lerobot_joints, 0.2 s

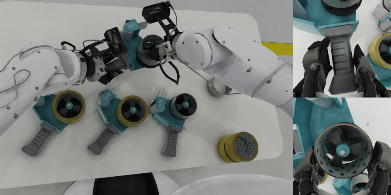R joints -26 -68 14 -85 -25 35 58, 485 -8 157, 37 25 -89, 42 -90 -8, 88. L joints 47 -45 -25 -85 47 -30 -14, 440 102 129, 30 -73 -62, -92 -38 0, 36. Camera 161 205 848, 24 -25 -94, -6 -97 24
{"right_j1.pos": -26.4, "right_j2.pos": -67.8, "right_j3.pos": 14.4, "right_j4.pos": -85.2, "right_j5.pos": -24.9, "right_j6.pos": 35.3, "right_j7.pos": 58.0, "right_grip.pos": 73, "left_j1.pos": 46.7, "left_j2.pos": -44.5, "left_j3.pos": -25.5, "left_j4.pos": -84.9, "left_j5.pos": 47.1, "left_j6.pos": -29.6, "left_j7.pos": -14.0, "left_grip.pos": 30}

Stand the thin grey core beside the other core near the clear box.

{"right_j1.pos": -25.4, "right_j2.pos": -69.3, "right_j3.pos": 12.6, "right_j4.pos": -86.9, "right_j5.pos": -31.4, "right_j6.pos": 39.3, "right_j7.pos": 61.3, "right_grip.pos": 39, "left_j1.pos": 46.7, "left_j2.pos": -44.6, "left_j3.pos": -25.4, "left_j4.pos": -84.7, "left_j5.pos": 47.2, "left_j6.pos": -29.5, "left_j7.pos": -14.2, "left_grip.pos": 0}
